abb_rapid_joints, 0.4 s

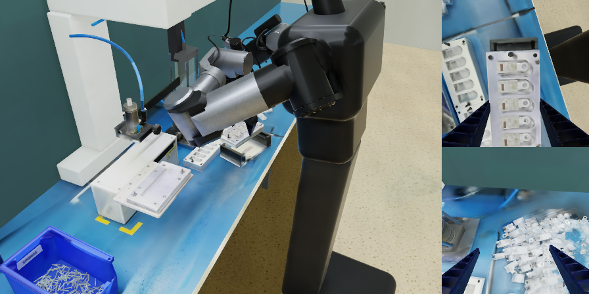R joints -10 -9 -6 -138 -14 88 -94, 434 -221 164, 78 12 -61, 17 -98 2, 103. L joints -61 38 -57 -122 69 87 104, 241 -11 101, -7 -31 -95, -97 24 0, 71. Camera -213 960 798, 39 -71 -58, -88 -48 0
T_ROB_R: MoveAbsJ [-10.1,-8.5,-6.0,-137.6,-14.5,87.8,-93.7], vmax, fine, tool0;
T_ROB_R: g_MoveTo 103.4;
T_ROB_L: MoveAbsJ [-61.4,38.0,-57.1,-121.6,68.7,86.8,104.0], vmax, fine, tool0;
T_ROB_L: g_MoveTo 70.7;

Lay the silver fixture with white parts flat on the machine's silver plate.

T_ROB_L: MoveAbsJ [-56.3,59.2,-43.7,-131.5,82.2,86.8,108.5], vmax, fine, tool0;
T_ROB_L: g_MoveTo 54.6;
